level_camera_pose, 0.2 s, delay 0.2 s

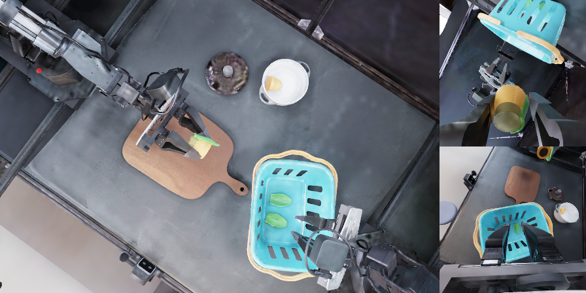R 157 708 -102, -66 70 29, 30 -11 95, 23. L -38 693 59, 81 18 -56, 42 49 76, 39. Camera 912, 0 100 8, 100 0 0
R539677225434570529530489595023 L490673265581518444542549576039

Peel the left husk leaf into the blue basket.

R529668236429563532535491593024 L490673264581517443543549576029
